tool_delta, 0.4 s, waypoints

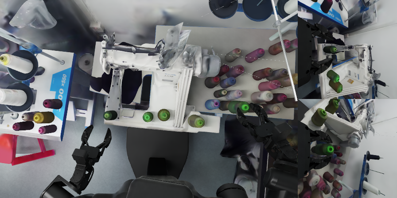R 399 833 13, -30 57 76, 93 0 37, 55. L -274 856 -84, 14 59 80, 98 0 -18, 75. Camera 1202, -5 100 7, 100 5 0

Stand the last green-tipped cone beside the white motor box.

R449405490521498486475 L500500500500500500501
